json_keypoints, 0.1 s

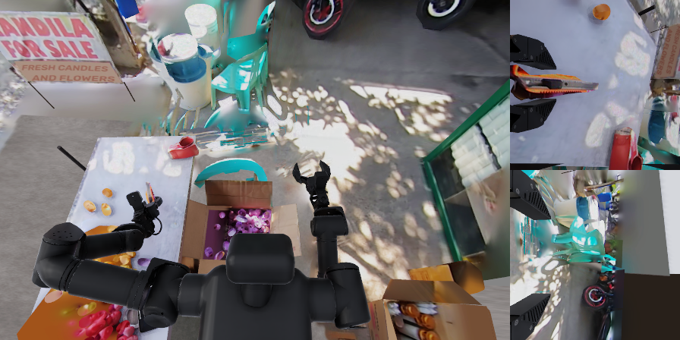R 591 -232 174, 96 14 -24, 15 -99 -1, 108. L 420 504 64, 62 29 -73, 43 -90 0, 48. Camera -39 3 1198, 49 1 -87, 2 -100 0
{"right": {"points": [476.0, -249.4, 202.6, 581.9, -169.1, 174.0, 600.5, -295.5, 173.0]}, "left": {"points": [345.5, 468.7, 151.3, 434.4, 472.9, 63.9, 405.3, 534.8, 64.0]}}

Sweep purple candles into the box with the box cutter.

{"left": {"points": [389.1, 516.5, 153.7, 468.8, 545.4, 68.0, 458.0, 566.0, 68.0]}}
